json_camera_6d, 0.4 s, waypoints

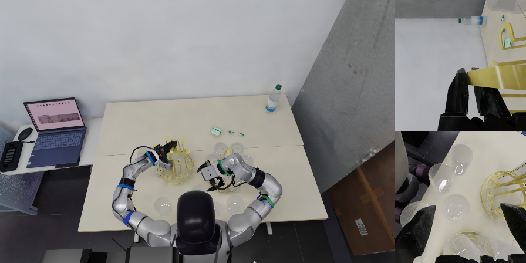R 27 207 943, -64 56 53, -44 -83 34, 81. L -101 55 1009, 79 -48 38, -3 60 80, 7. Camera 1128, -3 -55 -83
{"right": {"position": [0.027, 0.207, 0.943], "rotation": [-0.631, 0.015, -0.776, -0.439, -0.831, 0.342], "gripper": 0.081}, "left": {"position": [-0.101, 0.055, 1.009], "rotation": [0.613, 0.645, -0.456, -0.030, 0.595, 0.803], "gripper": 0.007}}

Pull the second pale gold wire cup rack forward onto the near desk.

{"right": {"position": [-0.003, 0.245, 0.952], "rotation": [-0.664, 0.169, -0.729, -0.588, -0.720, 0.369], "gripper": 0.082}, "left": {"position": [-0.119, 0.087, 0.983], "rotation": [0.508, 0.709, -0.489, 0.023, 0.557, 0.830], "gripper": 0.000}}
